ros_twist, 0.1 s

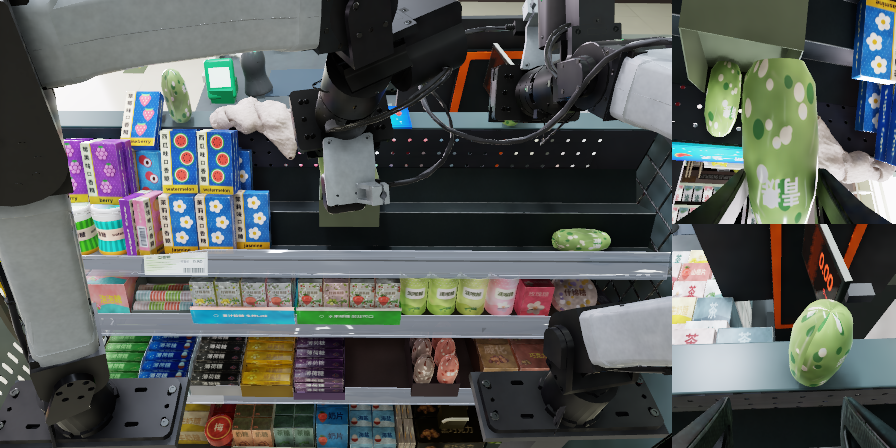R 340 -260 215, 80 -6 -59, -6 -100 1, 54. L 242 -6 217, 56 11 -82, -20 98 0, 34. Camera -232 2 566, 69 -2 -72, -2 -100 1

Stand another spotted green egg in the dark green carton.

right_twist: {linear: {x: 0.010, y: -0.043, z: 0.013}, angular: {x: 0.00, y: 0.00, z: 0.00}}
right_gripper: {position: 0.055}
left_twist: {linear: {x: -0.016, y: -0.029, z: -0.012}, angular: {x: 0.12, y: -0.04, z: -0.13}}
left_gripper: {position: 0.029}
